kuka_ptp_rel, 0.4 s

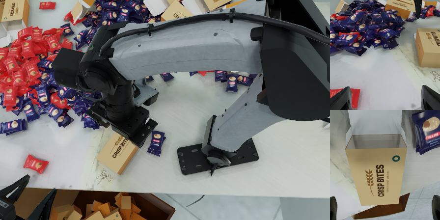R joints 63 82 55 -63 -11 107, 76 -182 97, -16 9 -98, -69 -72 4, 94. L joints -116 116 43 22 -77 -49, -2 25 65, 81 -56 -17, -57 -82 -1, 70. Camera -127 -236 610, 42 -9 -90, -20 -98 0

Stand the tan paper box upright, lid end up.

R: PTP_REL {A1 2.54, A2 3.46, A3 -7.20, A4 11.24, A5 0.28, A6 3.01}
R: GRIP(87.0)
L: GRIP(69.6)
